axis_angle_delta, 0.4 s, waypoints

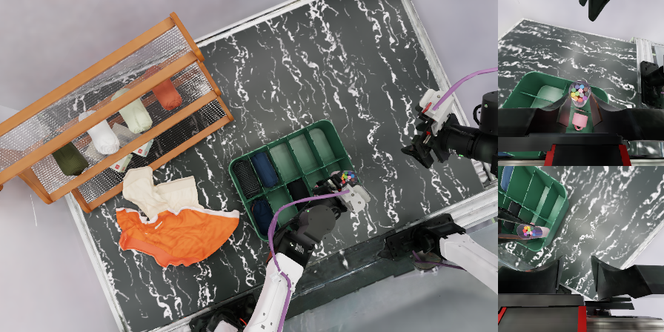R 289 -291 201, 50 34 -80, 54 -84 -2, 56. L 249 -136 121, 29 -92 -28, -95 -30 0, 38. Camera 349 85 898, 3 -1 -100, -38 -92 0

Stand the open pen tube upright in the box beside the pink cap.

right position: 0.0 0.0 -0.1; rotation: -0.52 0.78 -0.35 0.2; gripper: 5.6
left position: 0.2 -0.6 -1.1; rotation: 0.74 0.57 -0.34 1.5; gripper: 0.0
